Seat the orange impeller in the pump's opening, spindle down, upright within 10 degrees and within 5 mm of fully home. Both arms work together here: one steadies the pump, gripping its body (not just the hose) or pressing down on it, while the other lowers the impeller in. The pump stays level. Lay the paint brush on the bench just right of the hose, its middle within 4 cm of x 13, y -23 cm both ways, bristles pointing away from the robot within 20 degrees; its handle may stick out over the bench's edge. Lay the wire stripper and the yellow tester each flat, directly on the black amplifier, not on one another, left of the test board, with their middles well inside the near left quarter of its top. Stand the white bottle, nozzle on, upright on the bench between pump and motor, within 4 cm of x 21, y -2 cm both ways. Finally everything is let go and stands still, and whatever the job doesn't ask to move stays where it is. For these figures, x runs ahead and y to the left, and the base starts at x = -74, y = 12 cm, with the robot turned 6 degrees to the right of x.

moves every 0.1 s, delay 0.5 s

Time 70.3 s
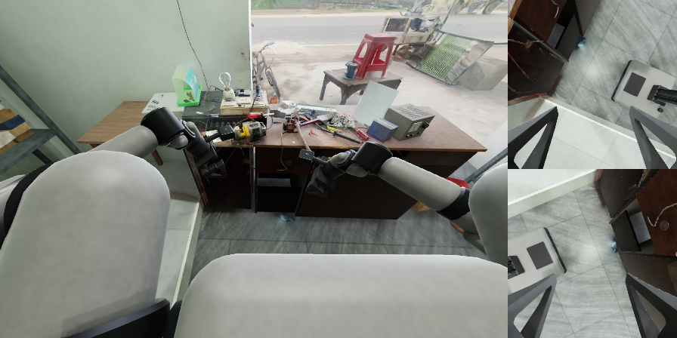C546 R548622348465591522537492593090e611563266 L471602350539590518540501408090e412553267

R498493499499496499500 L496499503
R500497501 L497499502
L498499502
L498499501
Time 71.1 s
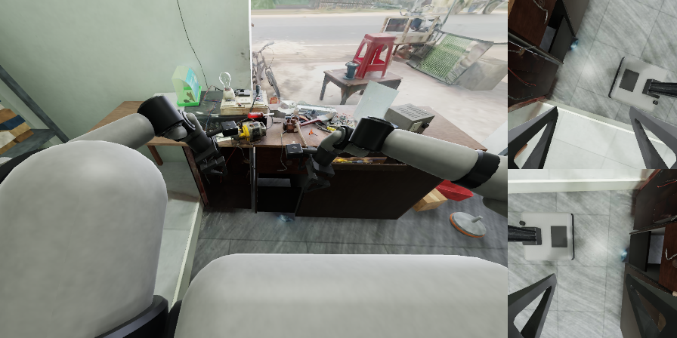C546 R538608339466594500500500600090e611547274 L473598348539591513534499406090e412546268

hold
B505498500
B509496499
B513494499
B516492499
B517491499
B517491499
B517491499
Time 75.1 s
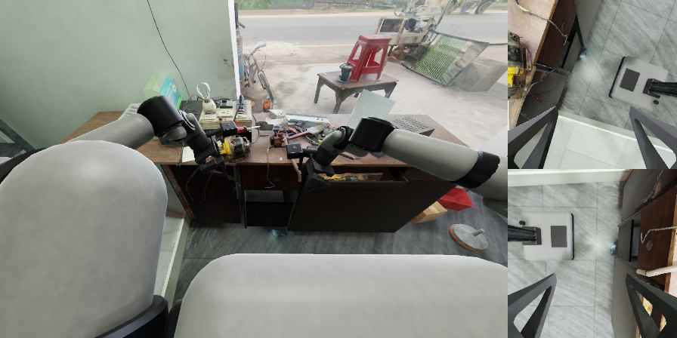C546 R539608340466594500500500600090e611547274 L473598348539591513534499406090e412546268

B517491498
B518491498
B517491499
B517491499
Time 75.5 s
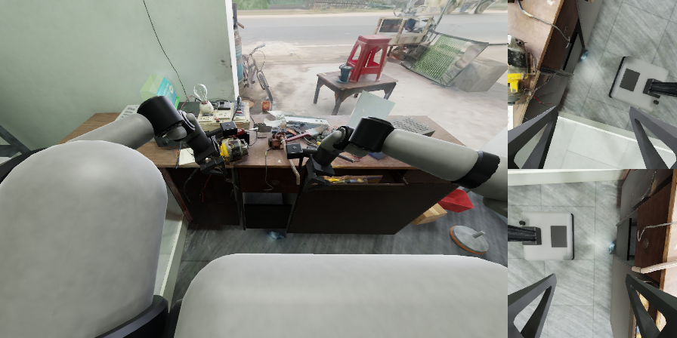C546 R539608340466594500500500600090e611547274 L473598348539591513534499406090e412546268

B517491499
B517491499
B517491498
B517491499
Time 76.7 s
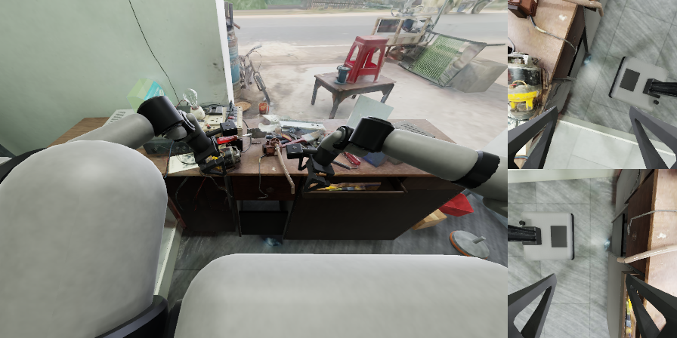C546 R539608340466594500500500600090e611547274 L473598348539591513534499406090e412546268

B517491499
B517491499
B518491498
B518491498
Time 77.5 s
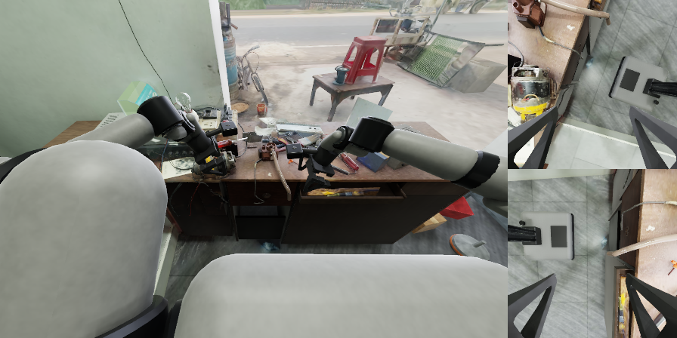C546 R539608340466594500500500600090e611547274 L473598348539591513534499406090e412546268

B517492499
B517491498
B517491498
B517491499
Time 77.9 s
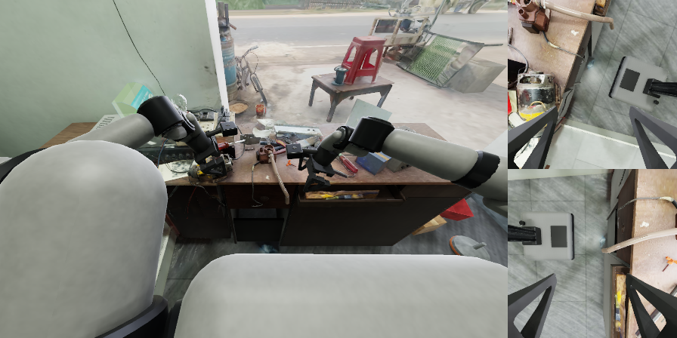C546 R539608340466594500500500600090e611547274 L473598348539591513534499406090e412546268

B517491499
B517491499
B517491499
B517491499
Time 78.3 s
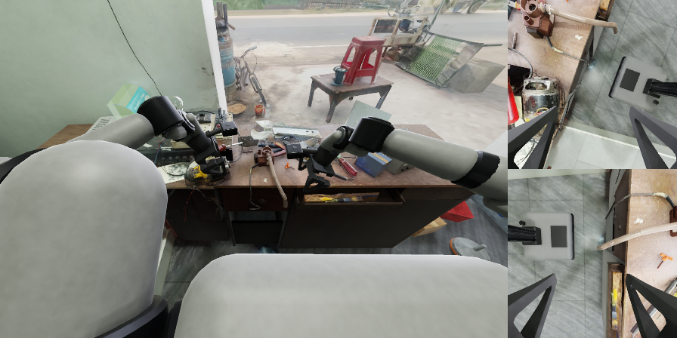C546 R539608340466594500500500600090e611547274 L473598348539591513534499406090e411546268

B517491499
B517491498
B517491498
B517491499
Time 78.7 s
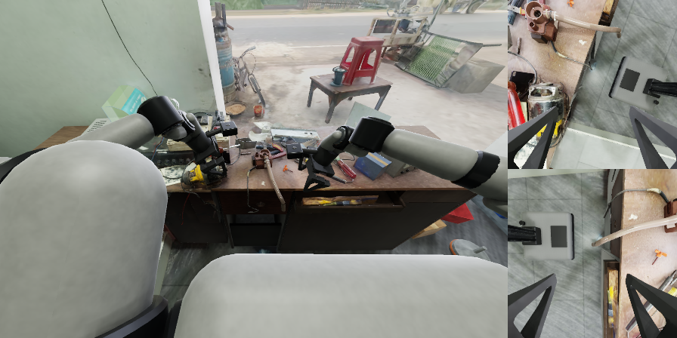C546 R539608340466594500500500600090e611547274 L473598348539591513534499406090e412546268

B517491499
B517491499
B518491499
B518491499
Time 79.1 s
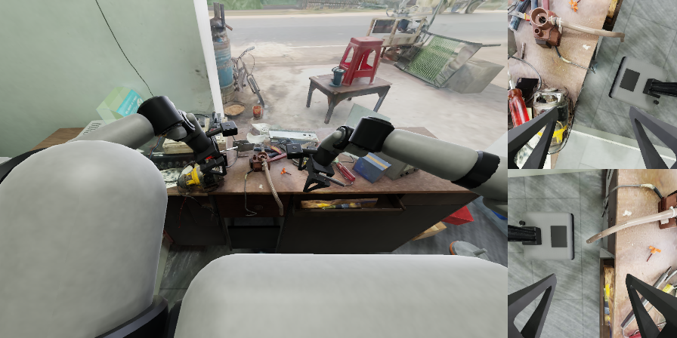C546 R539608340466594500500500600090e611547274 L473598348539591513534499406090e412546268

B518491498
B517491498
B517491499
B517491499
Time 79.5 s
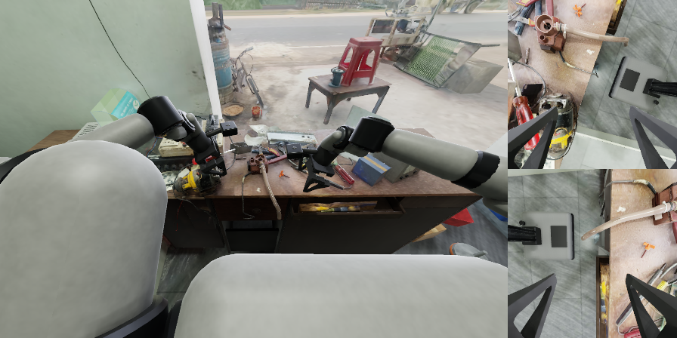C546 R539608340466594500500500600090e611547274 L473598348539591513534499406090e412546268

B517491499
B517491499
B517491498
B517491499
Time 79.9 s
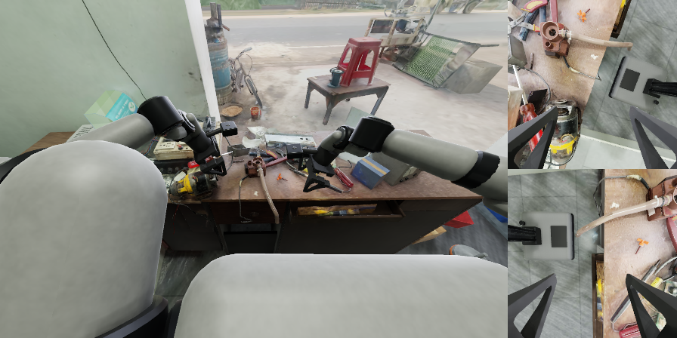C546 R539608340466594500500500600090e611547274 L473598348539591513534499406090e412546268

B517491499
B517491499
B517491499
B517491498
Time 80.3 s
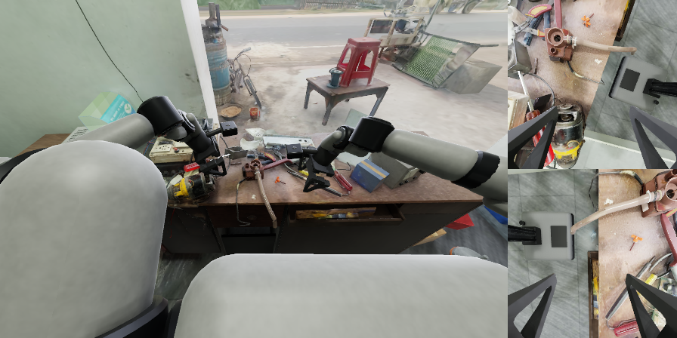C546 R539608340466594500500500600090e611547274 L473598348539591513534499406090e412546268

B517491498
B517491499
B517492499
B517492499
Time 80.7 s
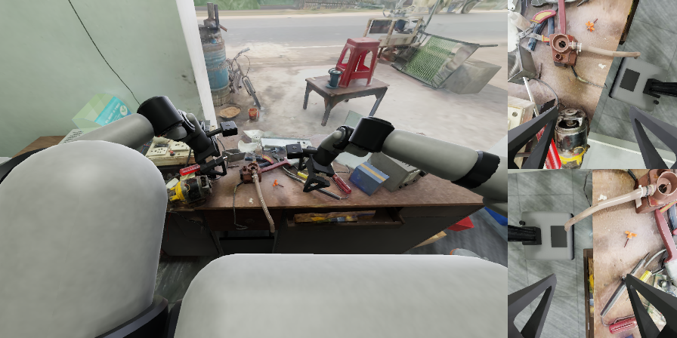C546 R539608340466594500500500600090e611547273 L473598348539591513534499406090e412546268

B517491499
B517491499
B517491499
B517491498
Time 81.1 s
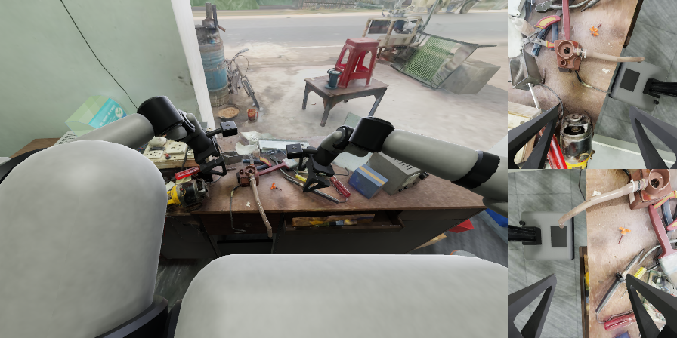C546 R539608340466594500500500600090e611547274 L473598348539591513534499406090e412546268

B517491498
B517491499
B517491499
B517491499
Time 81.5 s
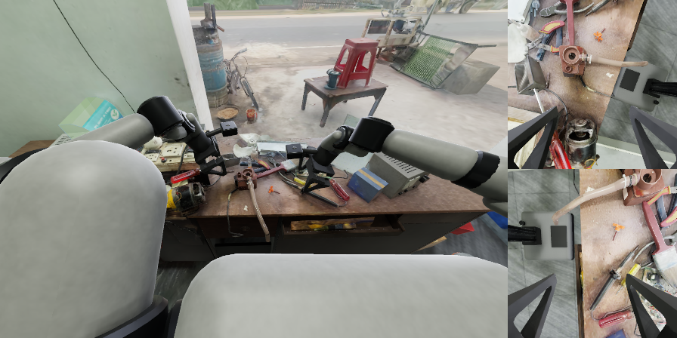C546 R539608340466594500500500600090e611547274 L473598348539591513534499406090e412546268

B517491499
B518491499
B518491499
B518491498
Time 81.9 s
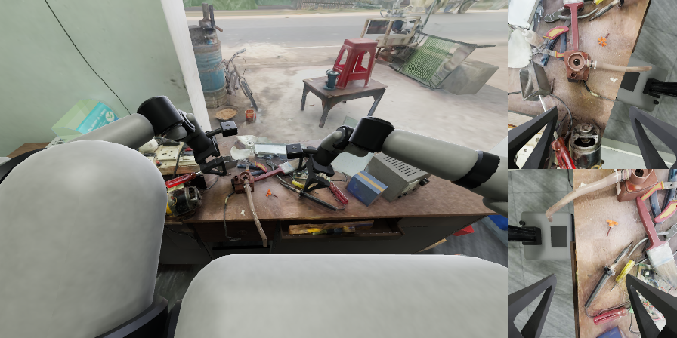C546 R539608340466594500500500600090e611547274 L473598348539591513534499406090e412546268

B517491498
B512494499
B508496500
hold
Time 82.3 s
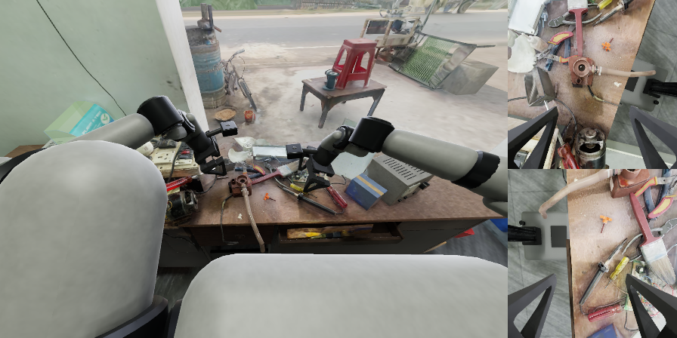C546 R539608340466594500500500600090e611547273 L473598348539591513534499406090e412546268

hold
hold
hold
R494503501500502498463 L501505502500498498460
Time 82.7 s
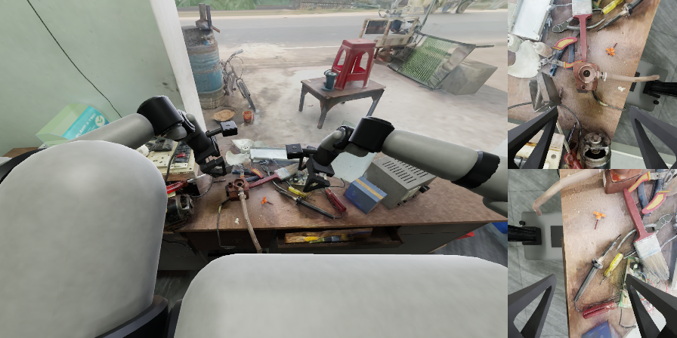C546 R539608340466594500500500600090e611547273 L473598348539591513534499406090e411546268

R489508502500503496463 L502511504499496497460
R474517504499506493478 L504527508497492494460
R464523507499509490500 L508539510496488491460
R451527507499510488500 L509546510496487490463
R446528509500511487500 L509545509496487490480e515536501
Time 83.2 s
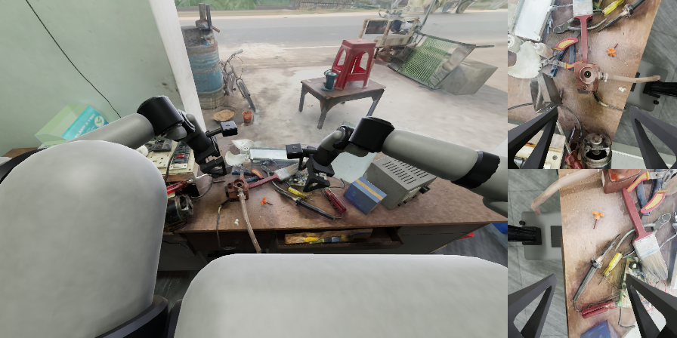C546 R539609340466594500501501600082e610548275 L473598348539591514534500406082e412547268

R447525510501510488500 L507531508497490493500e512525501
R450523508500509489500 L506519504498494495500
R464515506500506492500 L506508502499497497500
R475508504501503495500 L502503501
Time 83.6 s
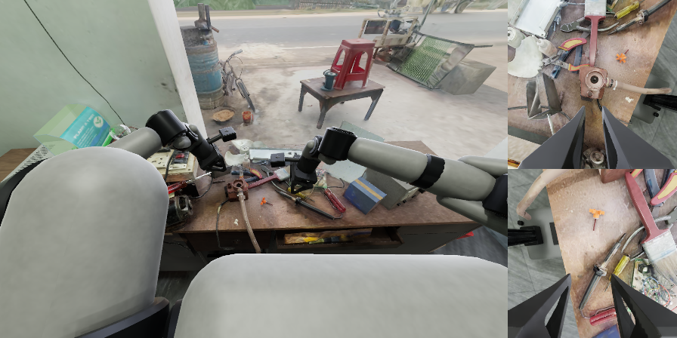C546 R528621340482598498515504599051e596555286 L474612353545588518547494412000e415557268

R488501503
R499501502
R501499502
R502499502
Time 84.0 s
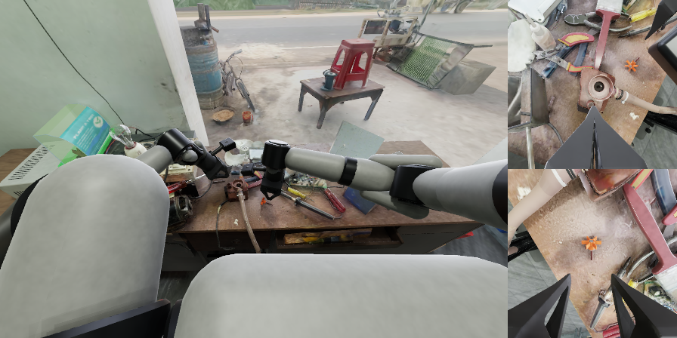C546 R512632343497600498528503596051e575561297 L475621355548585520555488417000e418565269

R502499501
R502499501
hold
hold
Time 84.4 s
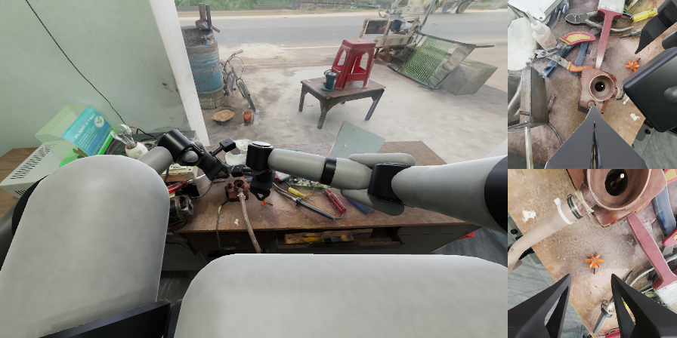C546 R507633343499600499529501596051e567562299 L475621355548585520555488418000e419566269

hold
R500502501 L500501500
R500505501 L500502500
R501513502 L500506499
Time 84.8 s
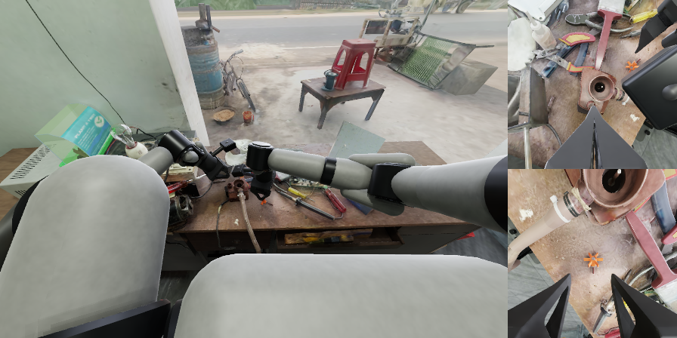C546 R507633344500600499530501596051e567563299 L476621355549585520556488418000e419567269

R499520502 L501510499
R498524500499500501500 L501512500
R497523500 L502513499
R497519500 L500511500
R496515500 L500509500
R496507501 L500507500
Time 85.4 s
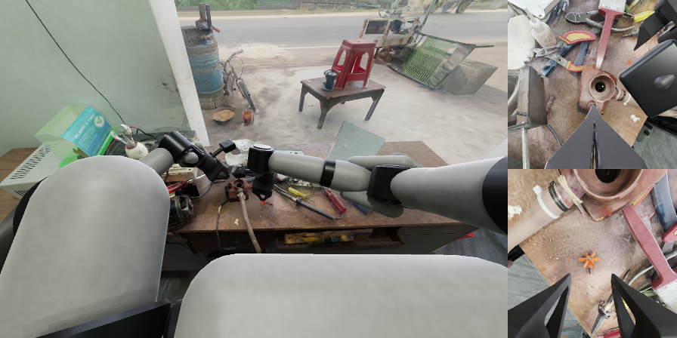C546 R509638345502600500530499595051e566565298 L475623355549585520556487418000e419568268

R496503501 L500506500
R497500501 L500504500
R498499501 L500503500
R498498501
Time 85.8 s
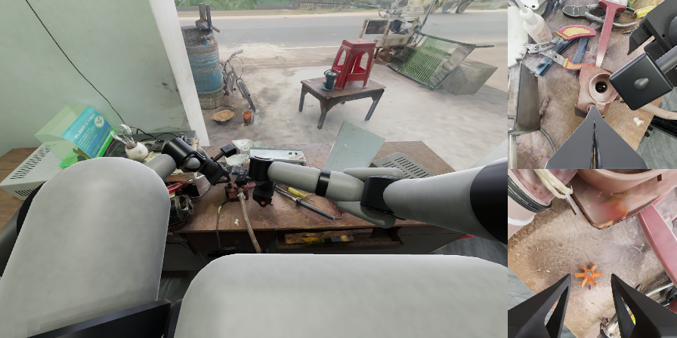C546 R509647344502600499530500595051e565569296 L476628355550584520556486418000e420569268

R497498501
R498498501
R498499500
hold
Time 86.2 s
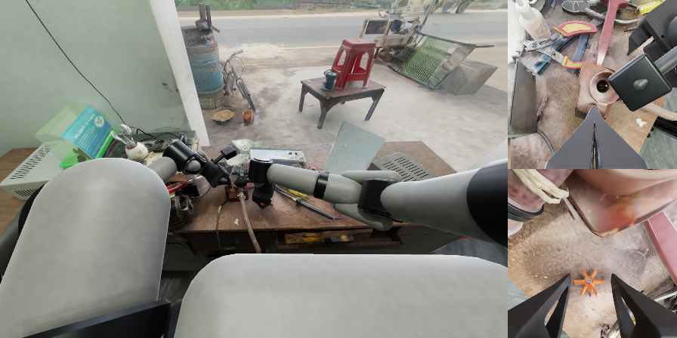C546 R509648344501600500530500595051e564570295 L476630355550584520556486418000e420570268

Re500495502
Re500494503
hold
R500497502
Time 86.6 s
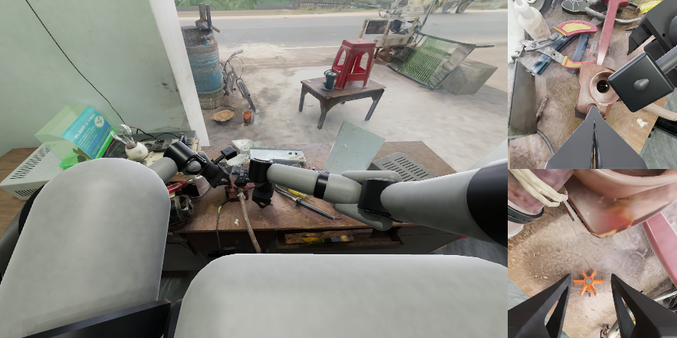C546 R509647345501600500530500595051e564570295 L476630355550585520556487418000e420570268

hold
hold
hold
hold
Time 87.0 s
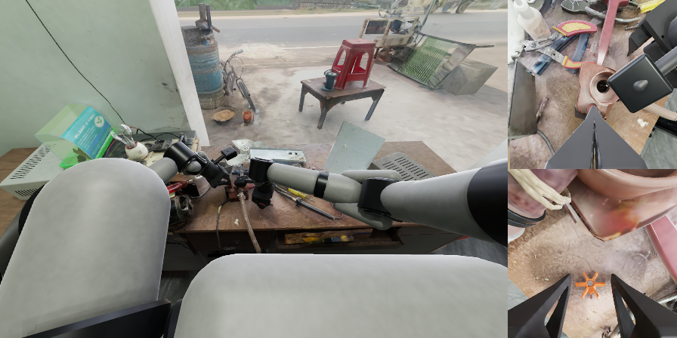C546 R508648345500600499531501595051e564570296 L476630355549585520556487418000e420570268

hold
hold
hold
R500499500500501500495 L500499500500501500506
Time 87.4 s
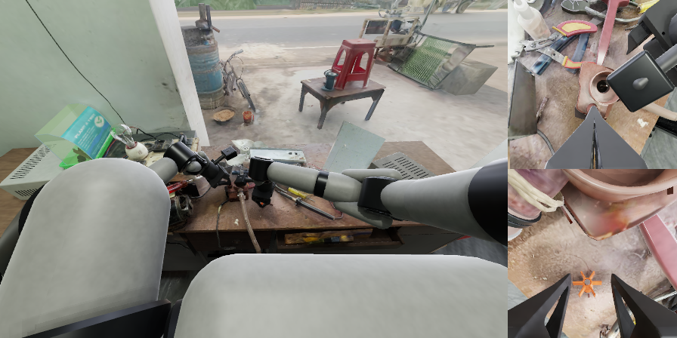C546 R508647345500600500530500595051e564570296 L476630355549585520556487418000e420570268

R500499500500501500495 L500500500
R500499499500501500492 L500501500
R501500499499500500492 L499502499
R501497500500500500492 L499502500
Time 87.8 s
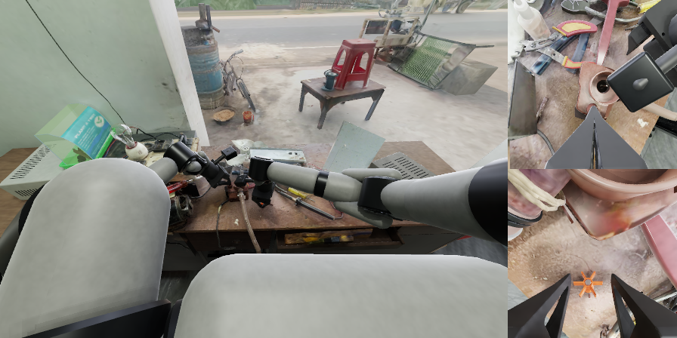C546 R508648345500600500530500595052e564570296 L476630355549585520556487418000e420570268

R501496500500501500492 L500503499
R500486500500500501492 L499503498
R499476500500500502492 L499503498
R496469504502499508492 L500503498
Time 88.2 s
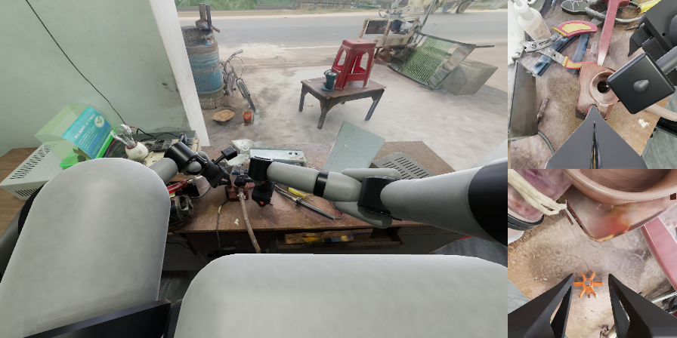C546 R508647345500600500530500595040e564569296 L476630355549584521555488418000e420570268

R498471505502498512495 L499503498
R496476507503497518495e532501490 L499503498
R492482505504496522506e533510484 L499503498
R492485506505496524500 L499503498
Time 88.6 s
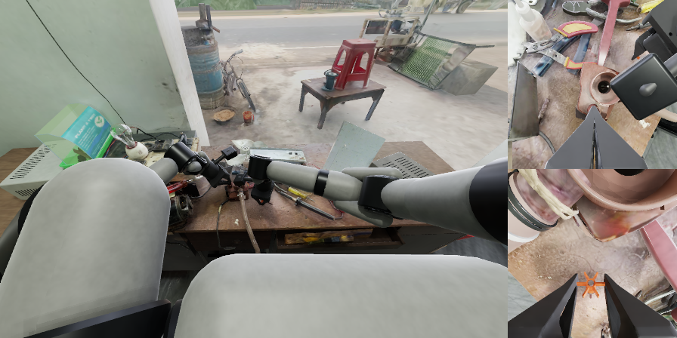C546 R507644345499600500530500595033e565569296 L476630356549584521555488418000e421570268

R492486505504496524500 L499503498
R491487504504496525500 L499503498
R489485504504496525500 L499503498
R489486504504496525500 L499503498
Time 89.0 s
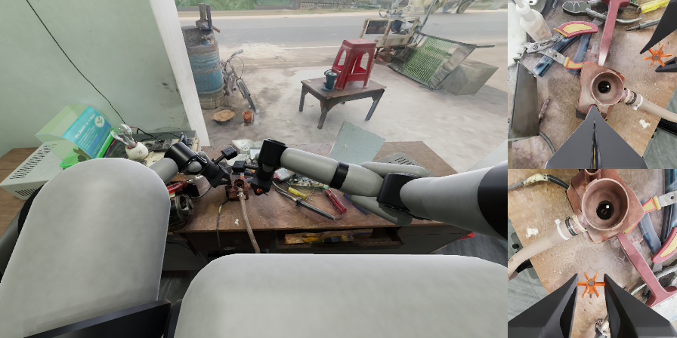C546 R501630348473596505524502597033e575569293 L476630356550584521555488418000e421570268

R488486504504496525500 L499503498
R485489503504499524500 L499503498
R481492503503501524500 L499503498
R478498502502504522500 L499503498
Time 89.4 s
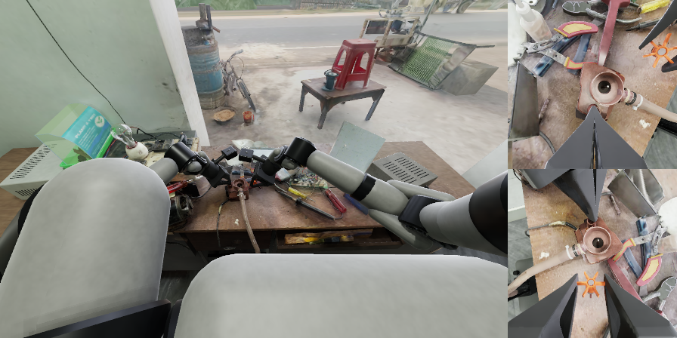C546 R497624351443582509518502598033e583576285 L476630356550584521555488418000e421570268

R476499503503507520500 L499503498
R480499502502506514500 L499503498
R488500502500504509500 L499503497
R495499502501502504500 L499503498
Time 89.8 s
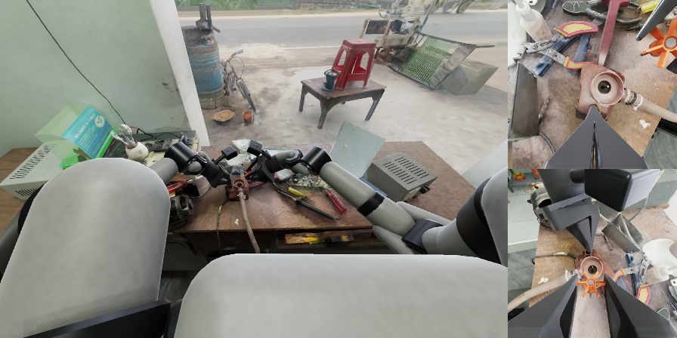C546 R491617354418556512514500599033e584585277 L476630356550584521555488418000e421570268

R499496502 L499503498
R501498501 L499503497
R501498501 L499503498
R501499501 L499503498
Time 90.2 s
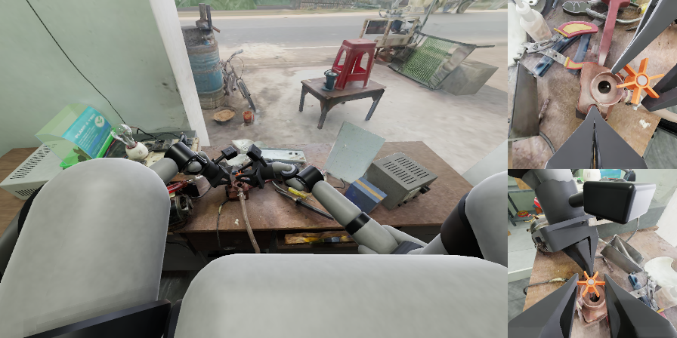C546 R483618355408534520522502598033e578593270 L476630356550584521555488418000e421570268

R501499501 L499503497
R501499501 L499503498
R501498501 L499503498
L499503498
L499503497
L499503498
R500500501 L499503498
R500501503 L499503497
R499505503 L499503497
R499509502 L499503498
R499511501 L499503497
R499512500 L499503497
R499513500 L499503498
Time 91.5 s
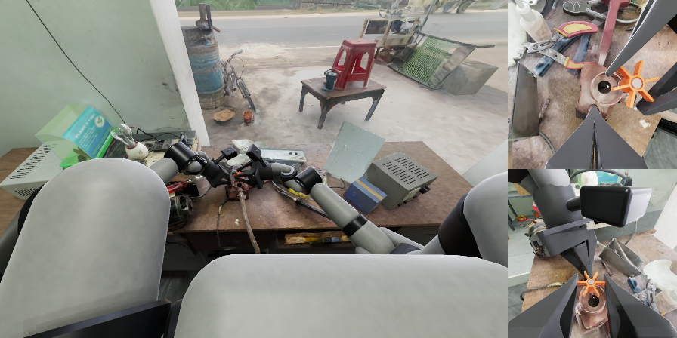C546 R483618356408532521523501597033e576594270 L476630356550584521555488418000e421570268

R499513499 L499503497
R499512498 L499503497
R498510498 L499503498
R498507498 L499503497
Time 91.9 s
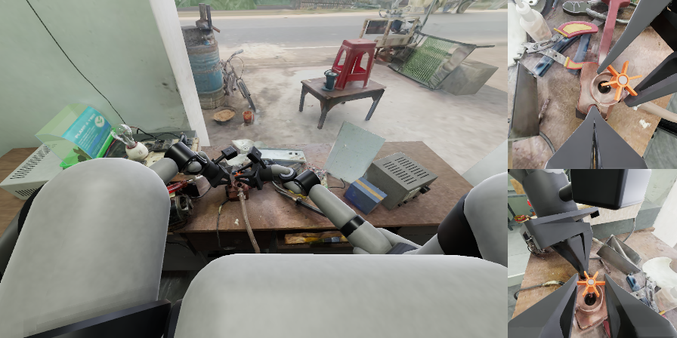C546 R483622357408532522523500597033e575595270 L476630356550584521555488418000e421570268

R498505498 L499503497
R499502499 L500503497
R499501499 L499503497
L499503497
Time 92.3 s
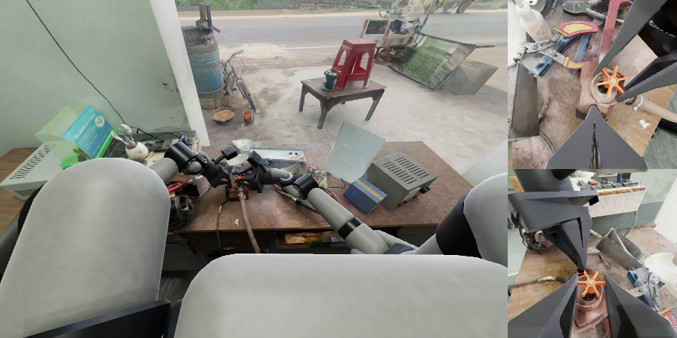C546 R483626357408532522524500597033e574595270 L476630356550584521555488418000e421570268

R499501498 L499503497
R499501498 L499503497
L499503497
L499503497
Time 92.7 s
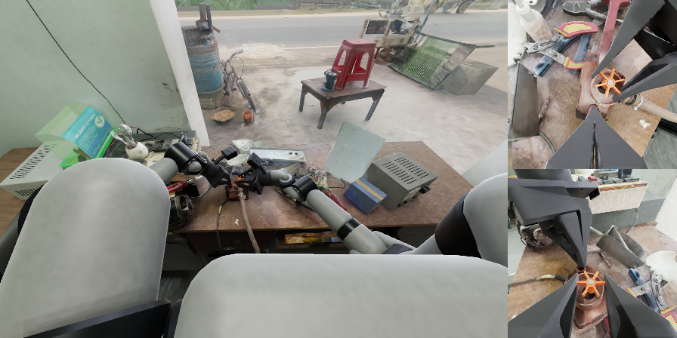C546 R483628357408532522524500597033e573595270 L476630356550584521555488418000e421570268

L499503497
L499503497
R500499500499500500540 L499503497
R500499500500500500540 L499503497
R500499500500500500534 L499503497
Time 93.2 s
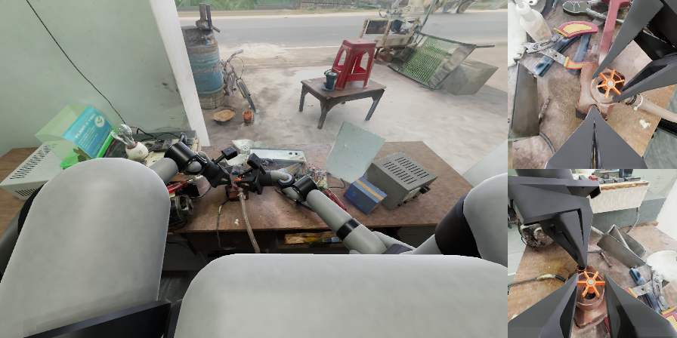C546 R483628357408532522523500597033e573596270 L476630356550584521555488418000e421570268

R500499500500500500514 L499503497
R500499500500500500505 L499503497
L499503497
L499503497
L499503497
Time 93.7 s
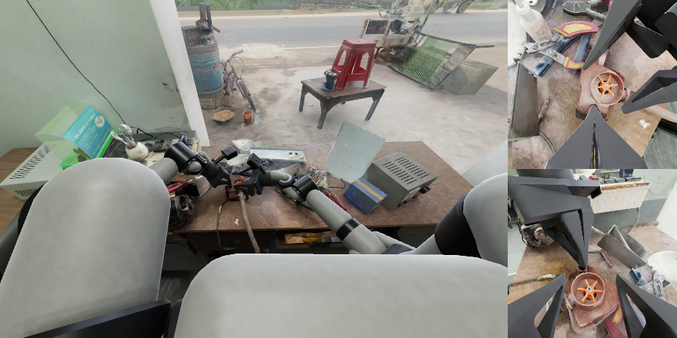C546 R482628357408532521523501597069e573596270 L476630356550584521555488418000e421570268

L499503497
L499503497
R504492499 L499503497
R508485499 L499503497
R516477501501498495500 L499502497
R526480502501496490500 L499501497
R532485508503493484500 L500491498
R533493511504491479500 L500481499
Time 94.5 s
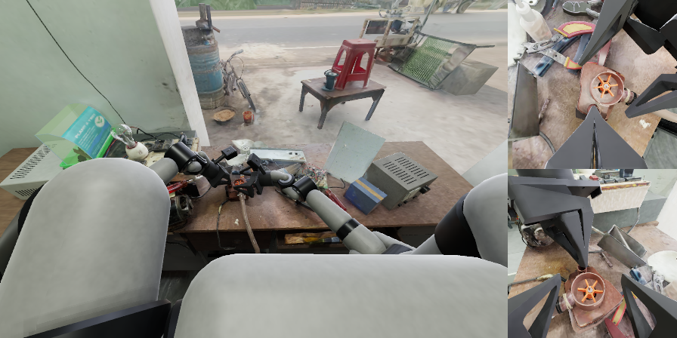C546 R482627357408532521523501597078e574595270 L476630356550584521555488418000e421570268

R535499514505490476500 L503472510499495501500
R534502513505489475500 L506466521501491502500
R536504514505490474500 L516475539503485504500
R537503515505490474500 L522488548503481505500
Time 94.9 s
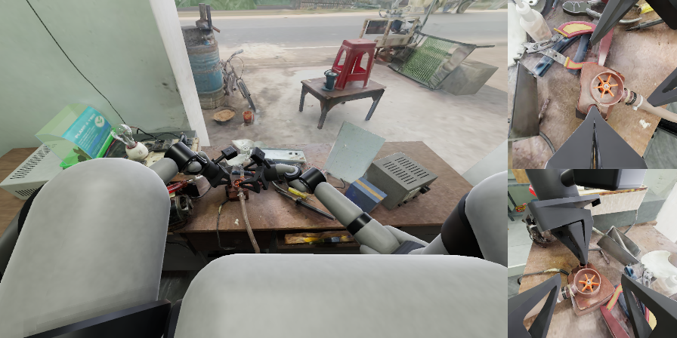C546 R489621357410540518519498598078e580591272 L476630356549584521555488418000e421570268

R536501515505490475500 L524496550503481504500
R536501515505490475500 L523497547503482504500
R536501515505489475500 L517497534502486503500
R535500515505489475500 L514494523501492501500
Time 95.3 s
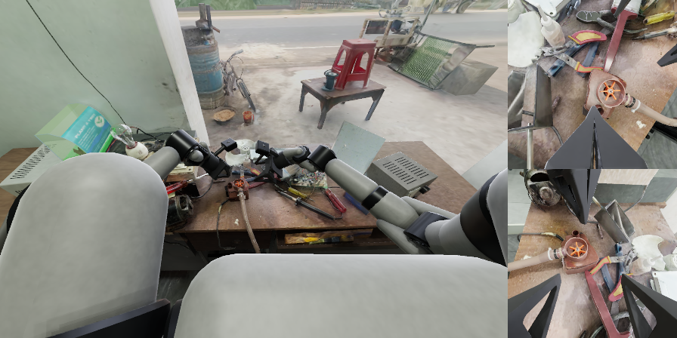C546 R503622362428569508499487599078e587578282 L477622363542587527566491426000e427571275

R531499514504490477500 L505495511500496501500
R527498512504491479500 L498496504
R517497509503493486500 L498496501
R509497506502495492500 L498496501
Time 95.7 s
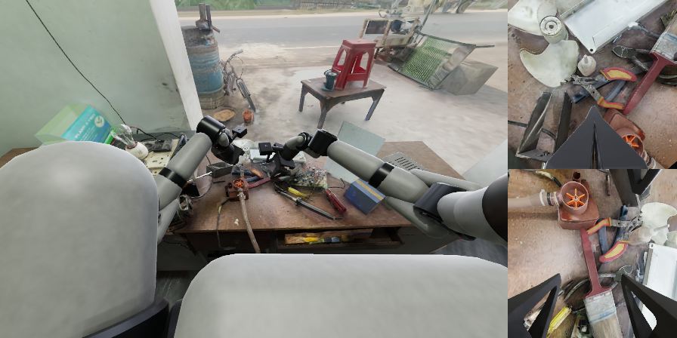C546 R516624367453588504482485597078e588567289 L484623379529588538582498443000e442577285

R504498503501498496500 L497496501e495494501
L498497501e495494501
L500498500
L499501499
